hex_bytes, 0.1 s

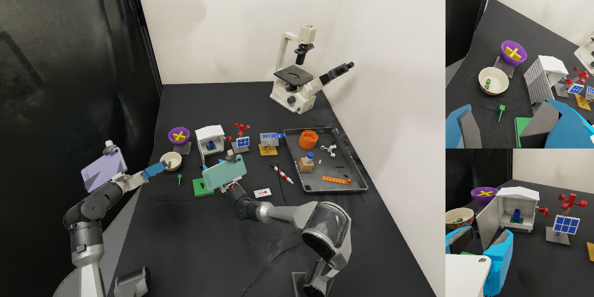R -49 739 547, -41 36 84, 90 1 43, 59. L -262 589 444, 16 47 87, 88 -46 8, 125. Camera 858, -1 75 66, 100 1 0

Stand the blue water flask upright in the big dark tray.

82482F8897CF815813AEA80080080080080080029A
